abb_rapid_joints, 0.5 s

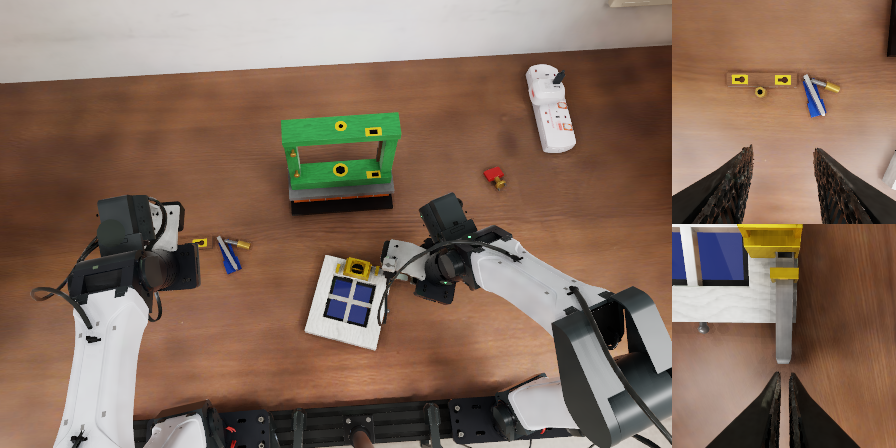R joints 19 91 42 -32 -11 -52, 244 -128 31, 8 24 -97, 95 -30 1, 6. L joints 8 72 51 -50 2 7, 267 281 142, 35 1 -94, 1 -100 0, 48. Camera 27 34 909, 36 -2 -93, -6 -100 -1
T_ROB_R: MoveAbsJ [19.0,90.6,41.9,-32.0,-11.0,-51.8], vmax, fine, tool0;
T_ROB_R: g_MoveTo 5.5;
T_ROB_L: MoveAbsJ [7.8,71.6,51.2,-49.9,1.9,7.2], vmax, fine, tool0;
T_ROB_L: g_MoveTo 48.1;

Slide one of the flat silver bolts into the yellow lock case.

T_ROB_R: MoveAbsJ [23.7,93.6,45.3,-31.5,-10.3,-47.1], vmax, fine, tool0;
T_ROB_R: g_MoveTo 4.4;
T_ROB_L: g_MoveTo 47.8;
